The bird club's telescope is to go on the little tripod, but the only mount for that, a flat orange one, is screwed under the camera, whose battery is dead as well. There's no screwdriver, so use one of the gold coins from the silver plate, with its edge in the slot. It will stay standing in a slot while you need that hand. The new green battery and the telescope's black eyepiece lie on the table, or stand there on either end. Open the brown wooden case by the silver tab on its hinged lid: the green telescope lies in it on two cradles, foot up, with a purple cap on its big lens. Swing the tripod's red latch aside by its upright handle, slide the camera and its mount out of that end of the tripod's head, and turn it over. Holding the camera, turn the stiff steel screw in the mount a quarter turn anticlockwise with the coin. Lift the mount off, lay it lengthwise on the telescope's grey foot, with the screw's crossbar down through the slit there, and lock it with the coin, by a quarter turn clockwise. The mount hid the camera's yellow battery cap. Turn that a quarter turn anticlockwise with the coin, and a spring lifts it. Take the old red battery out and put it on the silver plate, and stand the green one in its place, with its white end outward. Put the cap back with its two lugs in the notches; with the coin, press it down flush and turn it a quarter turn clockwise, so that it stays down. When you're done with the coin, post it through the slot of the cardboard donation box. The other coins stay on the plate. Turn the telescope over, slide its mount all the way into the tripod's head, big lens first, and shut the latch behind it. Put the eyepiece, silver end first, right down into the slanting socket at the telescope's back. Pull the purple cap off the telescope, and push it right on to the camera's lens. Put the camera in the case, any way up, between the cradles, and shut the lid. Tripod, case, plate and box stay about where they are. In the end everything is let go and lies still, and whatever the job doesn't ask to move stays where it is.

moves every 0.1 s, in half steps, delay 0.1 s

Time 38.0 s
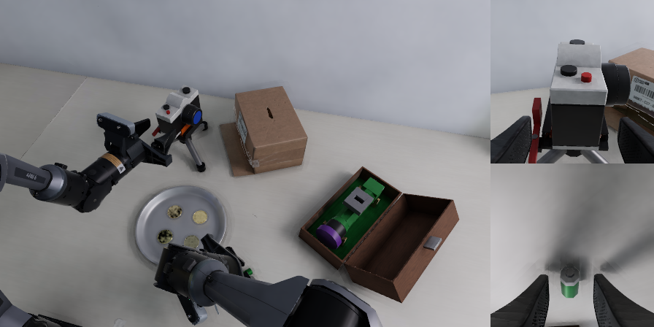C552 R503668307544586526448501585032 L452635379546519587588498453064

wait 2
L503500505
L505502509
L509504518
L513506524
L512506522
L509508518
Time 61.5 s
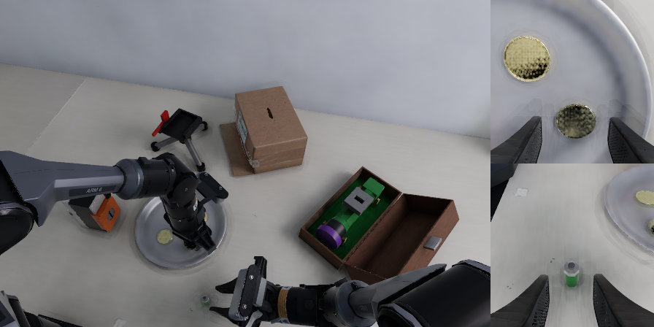C552 R488663291417552518522501598032 L472666327501600499568499427049

L497518495
L497518495
L497520495
L497520495
L497518495
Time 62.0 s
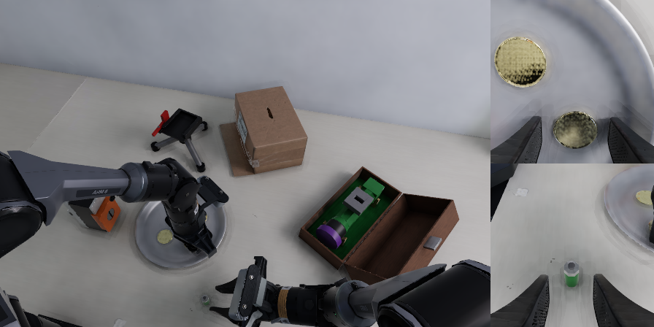C552 R488663291417552518522501598032 L472669327501600499568499427049

L497516495
L500500500500500500500
hold
L499500498
hold
L499500498500500500495
L499500498500500500495
L498500501500498500492
L498500501500498500492
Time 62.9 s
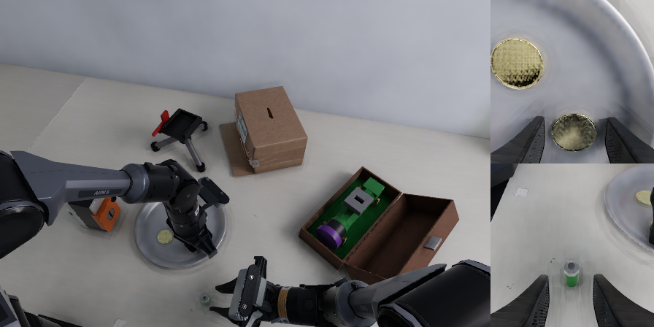C552 R488663291417552518522501598032 L472669327501600499568499426042

L498500501500498500492
L498500501500498500492
L498500501500498500492
L498500501500498500492
L498500501500500500492
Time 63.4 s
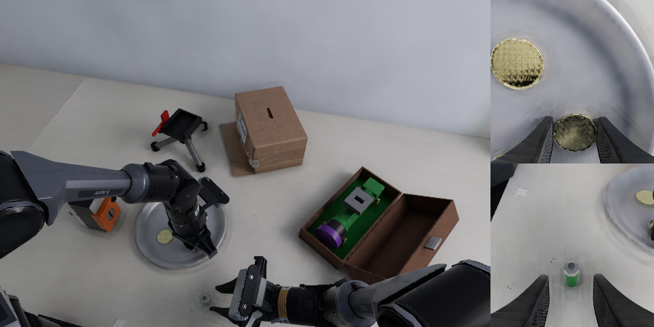C552 R488663291417552518522501598032 L472669327501600500568499426031

L498500501500500500495
L498500499500500500495
L498500499500500500506
hold
hold
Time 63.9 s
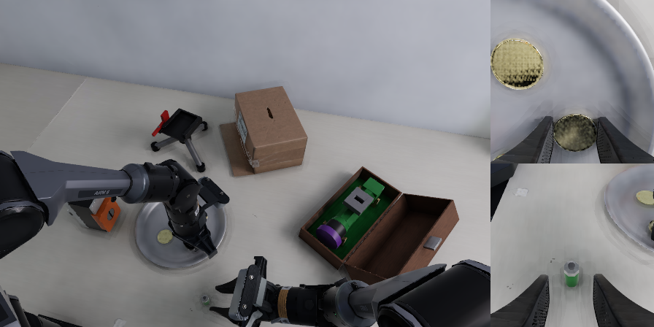C552 R488663291417552518522501598032 L472669327501600500568499426031

hold
R508490500500504500500 L498490499
R517480502499508498500 L498480499
R538460504499514496500 L501462504502502499500
R557444505498520494500 L506446509507504496500
R567440509498522492500 L518442522514512492500
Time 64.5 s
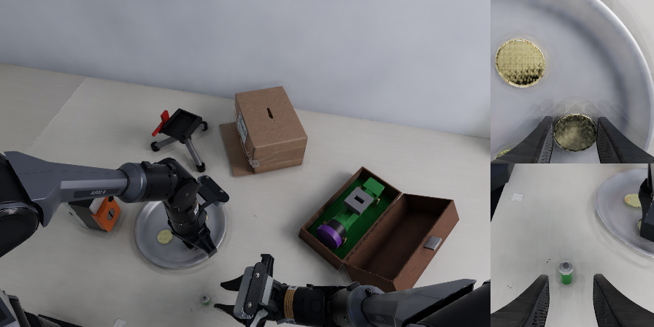C552 R492658292418552523527500596032 L472667327501600501567500426031

R567442511500524492500 L529444532522518488500
R550462507500518492500 L526458528520516489500
R549478514505520486495 L534458532525520485500
R552486523511522480495 L542454541532524481500
R560494530517526473490 L550452547538528479500
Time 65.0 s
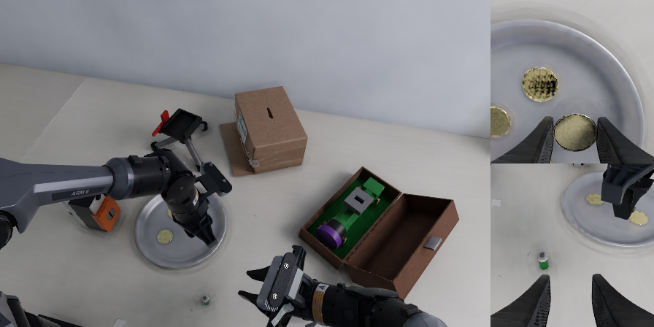C552 R504647295427557538542493591028 L477658333510598515559506419031

R562502531519528470492 L552454546540528479500
R569508527518530466500 L552458540538528479500
R572510522517528464500 L553458537538530479500
R578510514512528461500 L556456531538530479500
R584510504508528461500 L559452526537532478500
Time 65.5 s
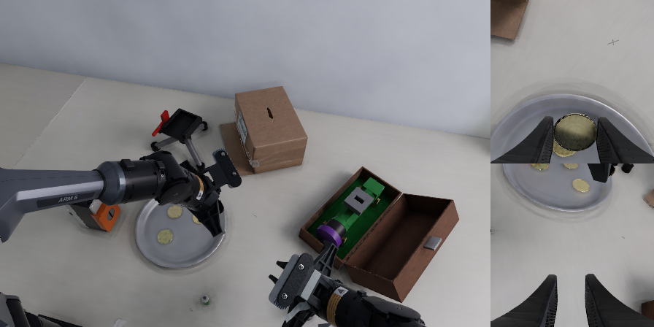C552 R517648300448564557554473580020 L486652341526590534545519413031

R580504504504532468500 L562448515537532478500
R574498505502534475500 L562446508537534476500
R559482517498538492500 L564444499535534476500
R545468527497542505500 L564442493533534475500
R530456533496542518500 L564438483531536475500
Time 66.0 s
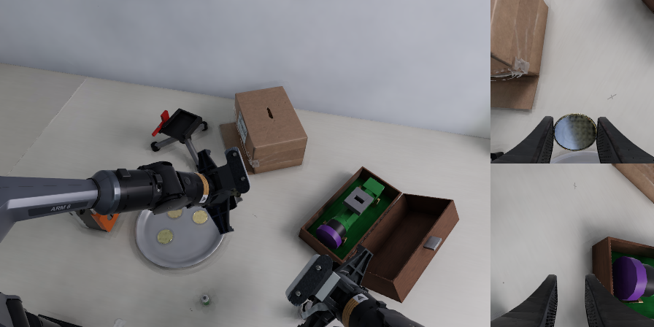C552 R533647302477570568567461563020 L498643343550574546527537411031

R519446534496542524500 L564438475528536474500
R510446528495538528500 L561436465528538474500
R504448524493536529500 L559438459526540474500
R498450517490534534500 L557440450524540473500
R495450514489532536500 L555444444521540472500
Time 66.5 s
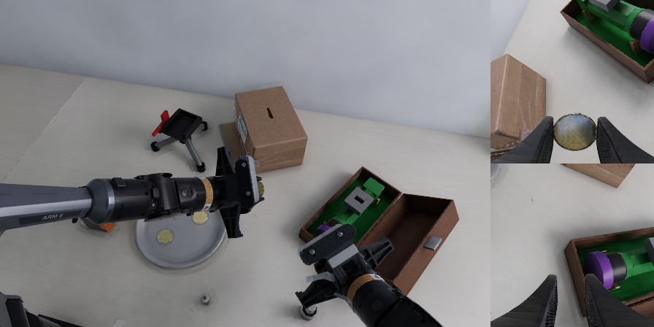C552 R535638307484569570587476544020 L508635338570558543512550414031

R486448508488528539500 L550450439521538472500
R479448506486526539500 L545454436523540471500
R471446500486520541500 L539458438524536473500
R468448496488516539500 L533462444520530474500
R472458497490510532500 L524472458515522479500
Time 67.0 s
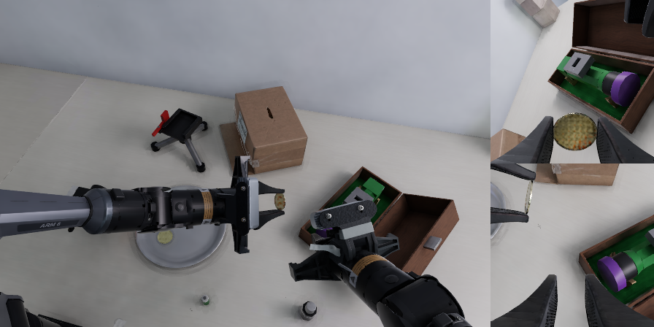C552 R531628308479571568596504526020 L517627326588538528498561421031

R474464503492506525500 L516480473508514485500
R475470507495504520500 L508488485503508489500
R475472509496502518500 L508492490502504491500
R479478508495502514500 L506494492502504493500
R481484507496500509500 L507494494
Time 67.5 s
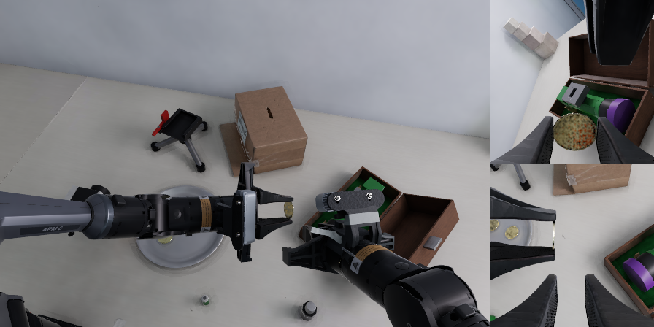C552 R526621308471570566596521521020 L519624321593529521496567426031

R484490510498500507500 L505494497
R483492513498500507500 L504496499
R481492515498498507500 L502496499
R481492515 L502498501
R486494510 L502496501
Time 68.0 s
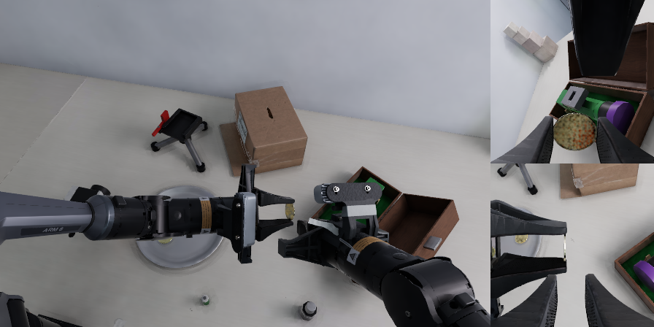C552 R524619310468569565595525520020 L520624320594528520496567426031

R492496508 L502496501
R491496506 L502496501
R493496506 L502496501
R493496506 L502496501
R493496506 L502496501
R493496506 L502496501
R493496506
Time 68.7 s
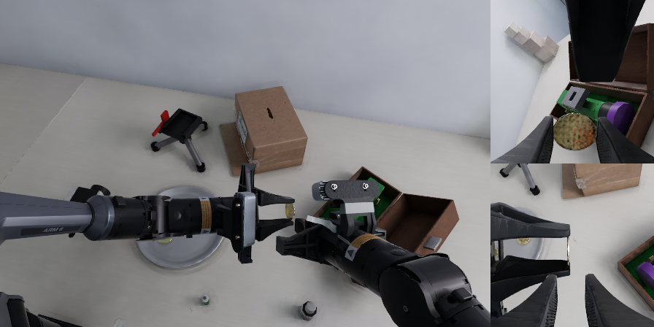C552 R524619310467569564595526520020 L520624320594528521496567426031

R493494506
R493496504
R495498503
R496498501
R496498501
R496498501
R496498501
R496498501
R496498501
R496498501
hold
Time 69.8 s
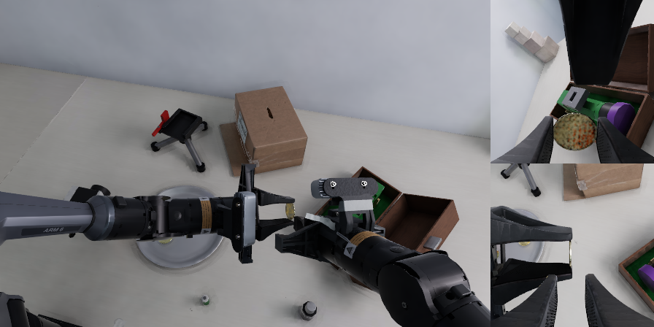C552 R523619311467569564594526520020 L520624320594528521497567426031

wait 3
R499502504
R501504510
R497508519
R493512527
R492512531
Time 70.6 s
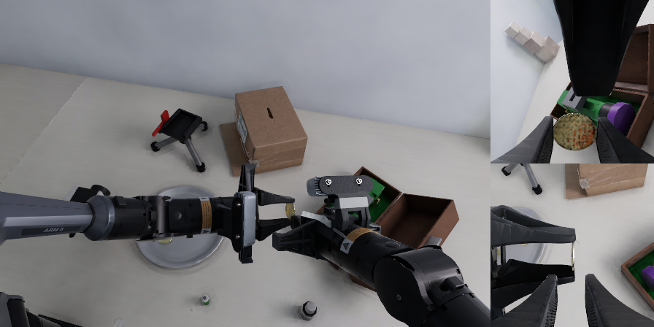C552 R522621313466570563594526521020 L520624320594528521497567426031

R491512529
R492508525502502501500
R493506519
R492506517
R494506516
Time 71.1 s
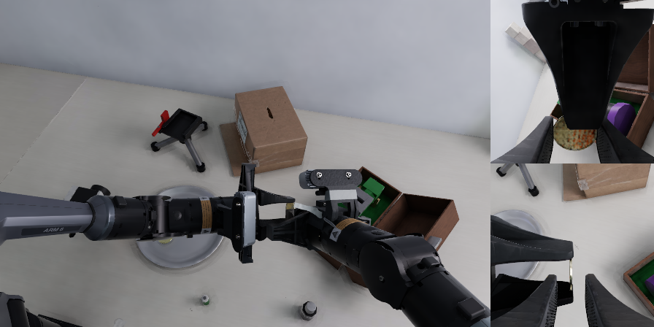C552 R521624317467571563594526520020 L520624320594528521497567426031

R493504514
R495502514
R495502512
R496500509
R498498507
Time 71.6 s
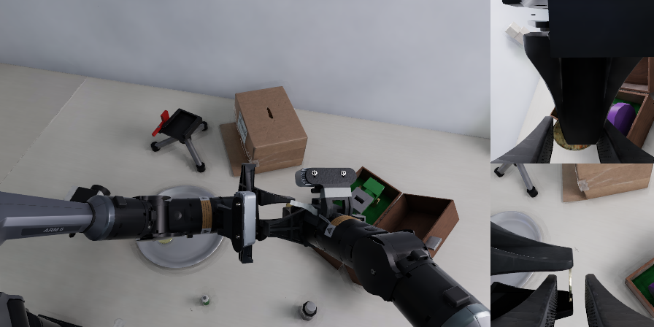C552 R520625319467571563594526520020 L520624320594528521497567426031

R497496505
R499496504
R499496504502500501480
R499496504502500501480
R499496504502500501494
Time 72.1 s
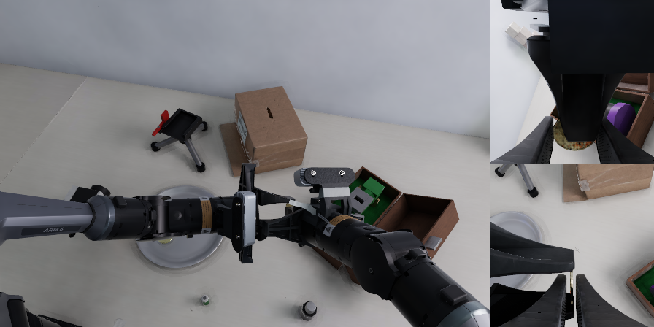C552 R519626319467571563594527520003 L520624320594528521497567426031

R499496504
R499496504
R501496504
R501496504
R499496502
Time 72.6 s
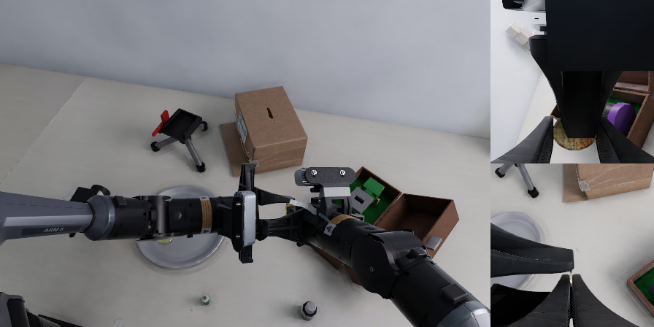C552 R519626319467570563594527520000 L520624320594528521497567426031

R499496502
R501496502
R501496502
R501496504
R501496502
R499496502
R499496502
R501496502
R501496502
R501496504
R501496502
R499496502
R499496502
R501496502
R501496504
R501496504
R501496504
R499496502
R499496502
R501496502
R501496502
R501496502
R501496502
R501496502 L500500500500500500524
R501496502 L500500500500500500524
L500500500500500500514
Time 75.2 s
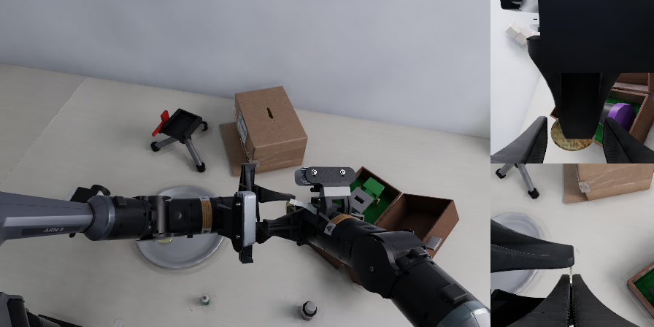C552 R519625320466570563594527520001 L520624320594528521497567426047

hold
hold
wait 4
L494506508
L488510516
L471518522
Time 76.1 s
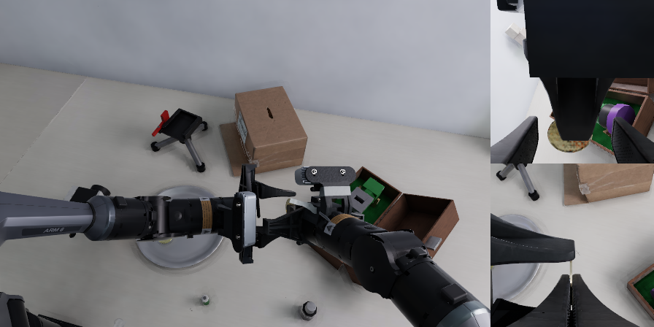C552 R519625320466570564594527520001 L520624320594527520497567426054

L455528526
L438518525502494506512
L430502523503492512512
R511508495499500496500 L431488535509484518506
R520512490498500492500 L433486551513476525500
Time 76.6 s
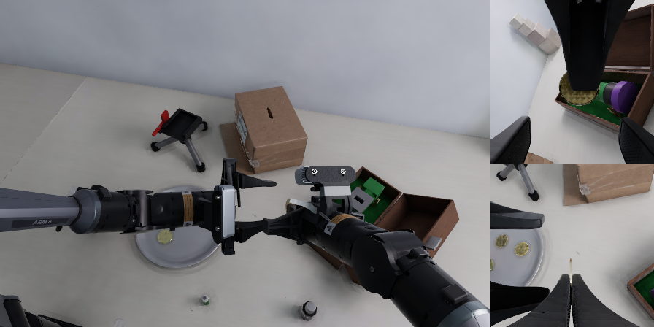C552 R519625320466569564594527520001 L511625325593528523497568427066

R539526475494500485500 L434504563513470532500
R555536465492500479500 L432518572512466536500
R549534468493500481500 L450516559509474527500
R553538465490500480500 L449514555511476526500
R559540459490502478500 L443510557509476527500
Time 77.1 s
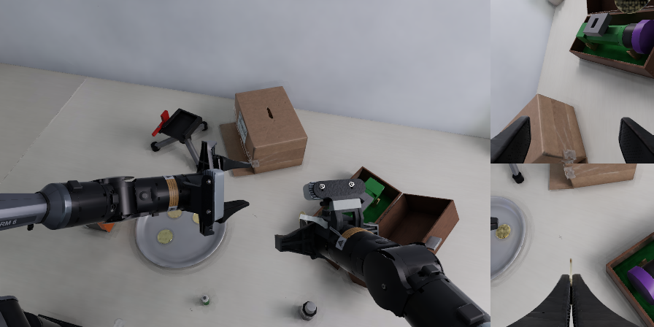C552 R526629315472574562596518521001 L500626335581543540495573432066

R559540459490502480500 L444508552509476525500
R559540457490502478500 L434510555508474529500
R559540457490500478500 L425512553507474533500
R549532466491500482500 L435508544505478528500
R538526473492502486500 L428508540503476528500
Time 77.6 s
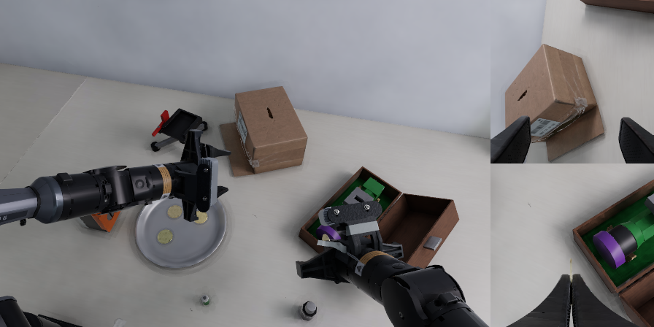C552 R536636307483580558598506521001 L490629345565554554492575434066

R532520479493500488500 L421508538502476532500
R524518483495500491500 L428506534501478527500
R518514489497502495500 L421506529498478532500
R511510493 L414506525494478533500
R509506495 L424506516493482529500
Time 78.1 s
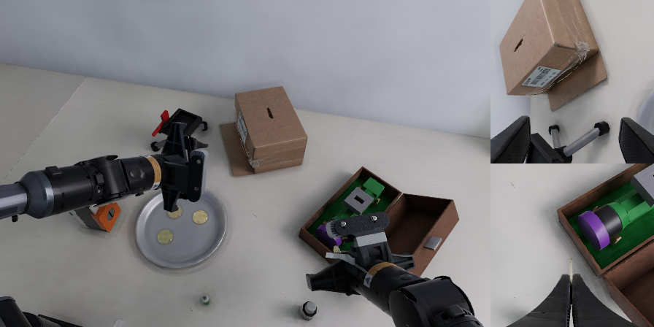C552 R540638303487582556598501521001 L477631351545564562486574434066

R507506496 L418508510491480529500
R507506496 L412508505490480532500
R505506497 L422504502491482527500
R505506497 L416502496487482530500
R505506497 L410502489485482531500
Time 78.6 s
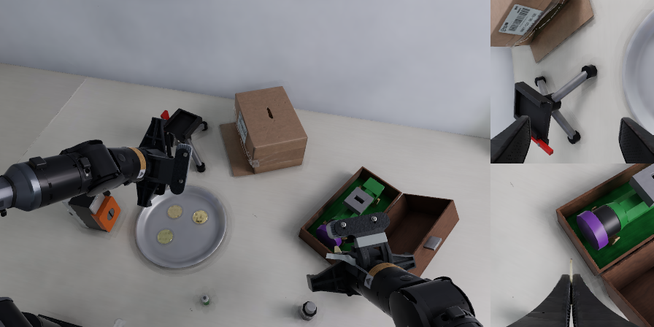C552 R541638303487582556598501521001 L463632353524575562481566428066

R505506497 L422502488487484528500
R505506497 L420502478483484529500
R505506497 L414502471479484530500
R505506497 L422500473480486526500
R506506498 L422498463476486525500
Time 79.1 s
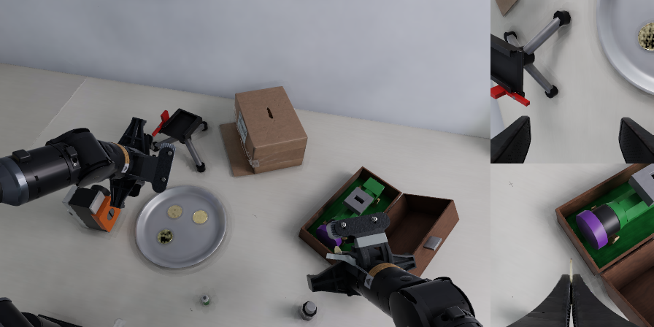C552 R541638303488582556598501521001 L447633350501584554476553418066

R506506498 L421496453474486526500
R506504498 L430496457475488523500
R504504499 L429498451471490524500
R503504497 L428500449469490523500
R503504497 L436500453472490520500
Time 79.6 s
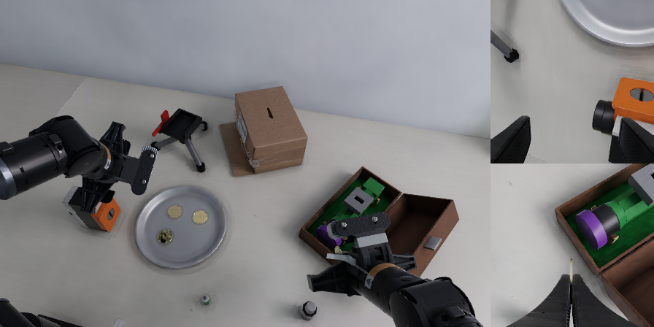C552 R541638303488582556598501521001 L436632344486590541477538410066

R504504499 L441508464474492517500
R504504499 L448514475476492513500
R504504499 L454518481478494512500
R503504497 L460520484478494512500
R503504497 L466518482480496510500
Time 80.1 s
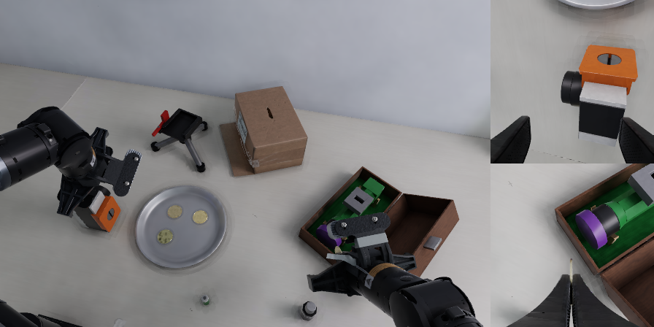C552 R541638303488582556598501521001 L426634340475593527478522405066

R504504499 L476512486486496508500
R504504499 L480510487487498506500
R503504497 L480512489487498506500
R503504497 L477514490487498506500
R503504497 L477514490487498506500
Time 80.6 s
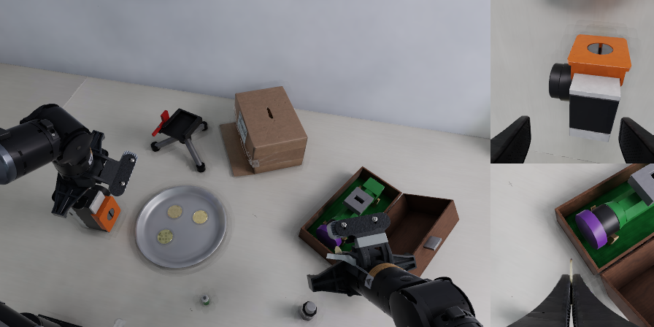C552 R541638303488582556598501521001 L423636340473594522480517404066

R504504499 L477514490487496506500
R504504499 L482512488489498505500
R504504499 L488508487491498505500
R503504497 L491504488493498504500
R503504497 L491504488493498504500
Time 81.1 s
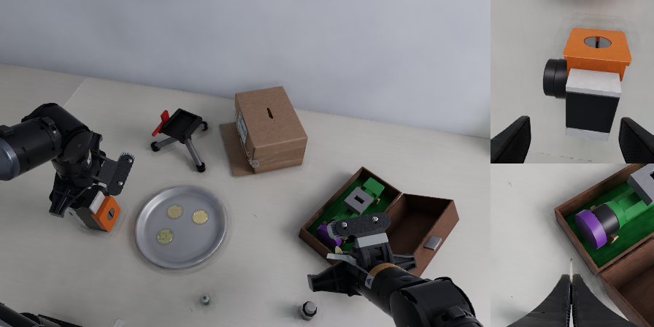C552 R541638303488582556598500520001 L421638340472594519480514403066

R501504498 L491504488493500504500
R502504499 L493504488493500504500
R502504499 L493504488493500504500
R502504499 L491504488492498502500
R502504499 L490504486492498502500
R501504498 L493504488493500504500
R501504498 L493504488493500504500
L493504488493500504500
L491504488493498504500
L491504488493498504500
L490504486492498502500
L490504486492498502500
L493504488493500504500
L493502488493500504500
L493502488493500504500
L491504488493498504500
L491504488493498504500
L491504488492498502500
L493502488492500502500
L493502488493500504500
L493502488493500504500
L488508487491500505500
L486514487488500503500
L480528487485500504500
L476536486483500505500
L477534485485502504500
L479532485485502504500
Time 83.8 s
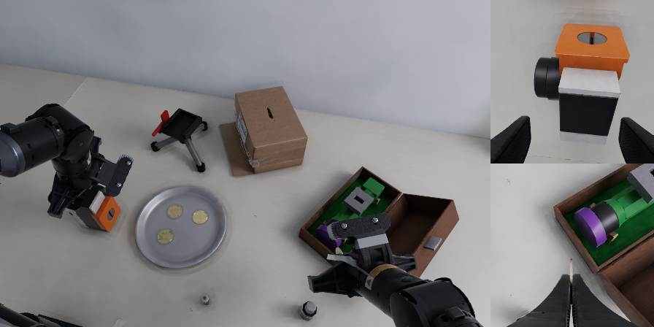C552 R541639303488582556598500520001 L419641340470594515480509402066

L483528484485502504500
L483528484486502504500
L485526483486502502500
L486524485488500501500
L486524485488500503500
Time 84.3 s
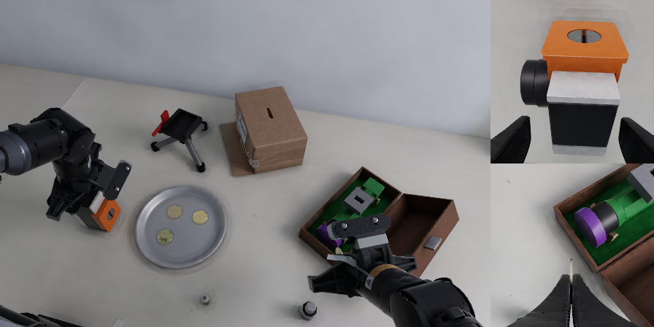C552 R541639303488582556598500520001 L417645340469595510479504402066

L485524483486500504500
L486520485488502503500
L488514485490502503500
L492510486492502502500
L492508486492500502500
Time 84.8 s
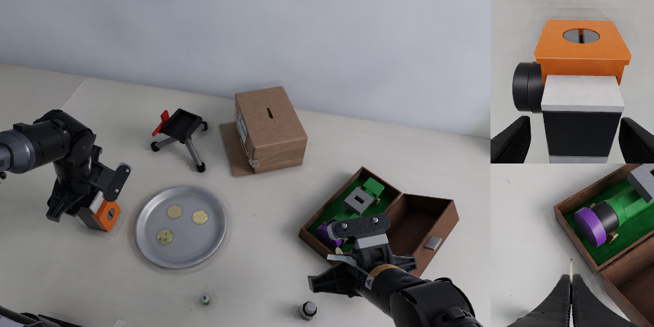C552 R541639303488582556598500520001 L416647340469595508479501402066

L491508484492500502500
L492508486492500502460
L492508486492500502460
L492508486492500502460
L492508486492500502460
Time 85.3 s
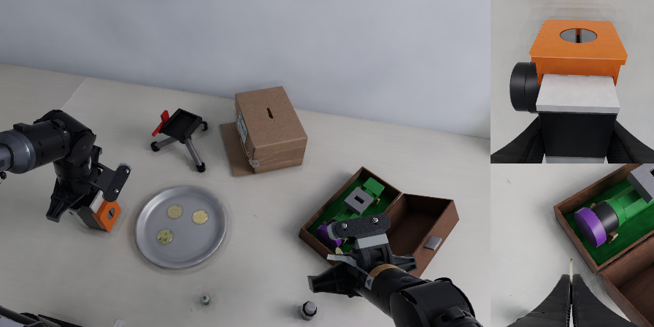C552 R541639303488582556598500520001 L415647340469595507479501402042

L492508486492500502460
L492508486492500502460
L492508486494500502490
L492508486494500502490
L493508488494500502490
L493508488494500502490
L493508488494500502490
L492508486494500502490
L492508486494500502490
L493508488494500502490
L493498488494500502490
L492488486494500502490
L504468484498500501490
L515446486504500499490
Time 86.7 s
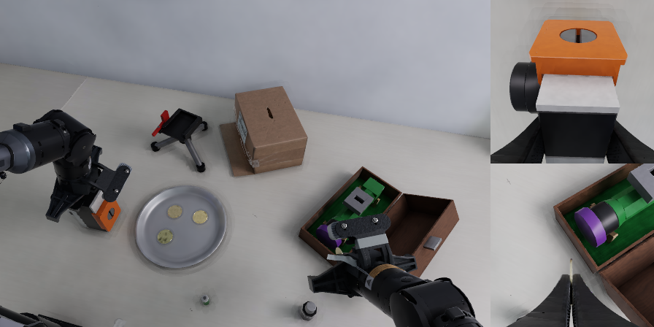C552 R541639303488582556598500520001 L415647339469595507479500402042

L537432482518498497490
L556426485531498494490
L547442491529498494490
L546446488533496491490
L550448485536494488490
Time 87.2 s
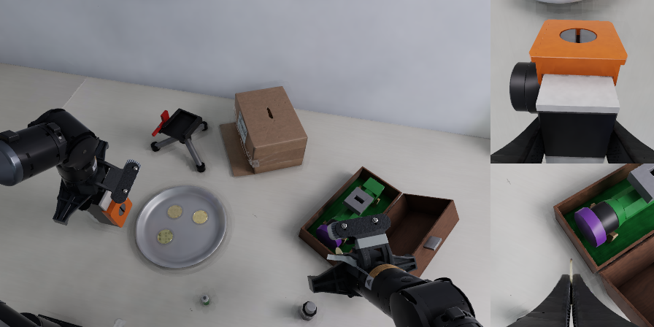C552 R541639303488582556598500520001 L425638336473595518479512403042

L536456488530496490490
L535460505534494487490
L533462522541492485490
L537462544549490481490
L541462559554490477490
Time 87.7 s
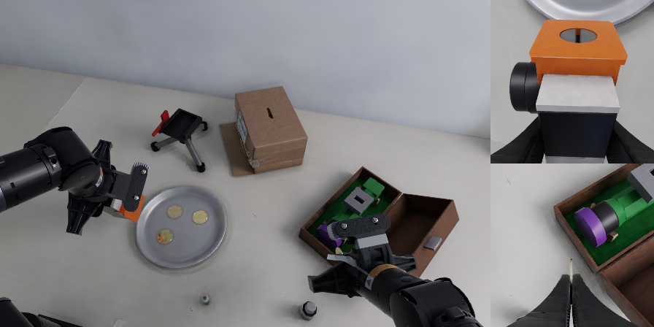C552 R541639303488582556598500520001 L432634334478591534485531406042

L546462564552494471490
L552460565553496467490
L563458558548502462490
L572454551547504458490
R501498502499504502500 L583454538542510456490
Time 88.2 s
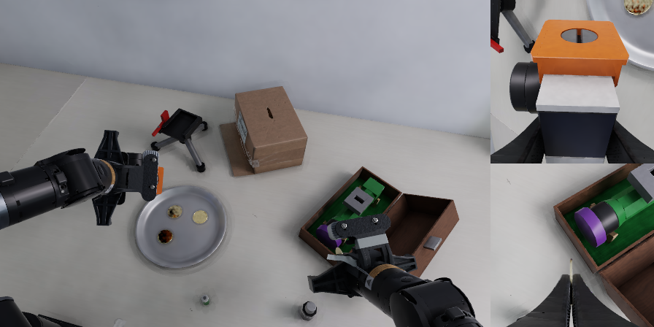C552 R541639303488582556598500520001 L441632344490581558497558419042

R500498500498508507500 L591456530537514451490
R498498501495518514500 L599460513528518449490
R495496503496528522500 L604460501523520446490
R495494503495536526500 L604464487515524448490
R493490506495538528500 L603468476507526448490
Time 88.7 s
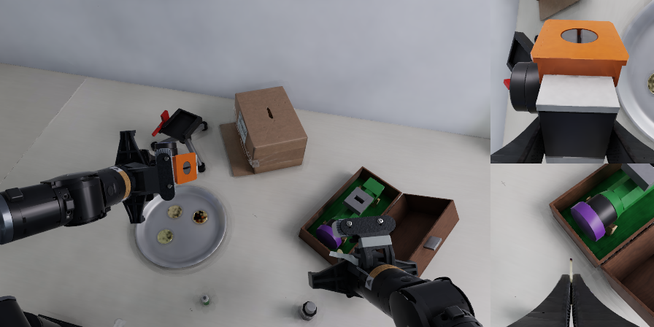C552 R542639303489583554599507509001 L456631346517569570509570429042

R493490506497526521500 L577470479504520462490
R493490506497526519500 L573474470499520465490
R493492506497528521500 L572478460495520464490
R493492506497526519500 L563478465496518468490
R493492506497526519500 L564482454492520469490
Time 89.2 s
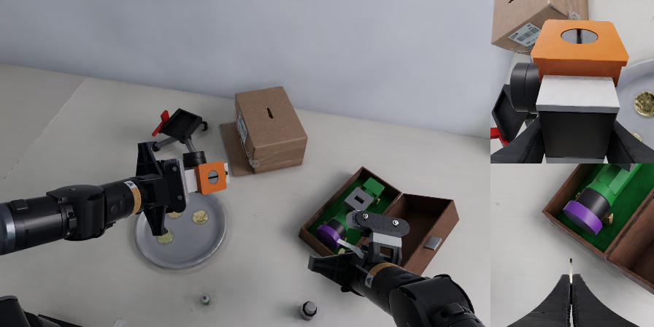C552 R541639303489584553597522486001 L469632340540565564515565425042

R493490506497526521500 L564484446485522469490
R493490506499524519500 L557484452486520473490
R491490505499526519500 L555486444483520474490
R493490504497528521500 L553490436479520475490
R493490506499524519500 L546488440479518477490
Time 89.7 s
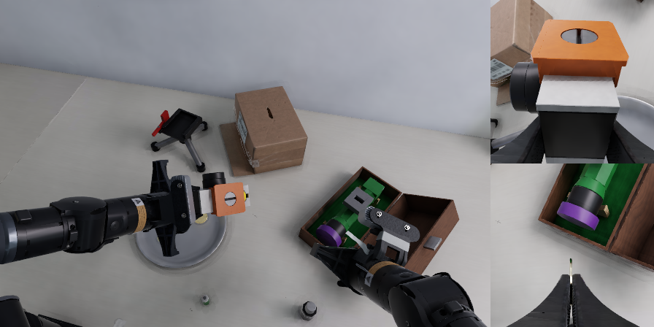C552 R541638304489584553587534464001 L479636329557566550513552416042

R493490506497526519500 L547494436473520478490
R491490506496530522500 L548500431468524482490
R493492504497524519500 L540500442474520486490
R493492504497526521500 L542510449472518487490
R493492504497530521500 L547520458467518486490
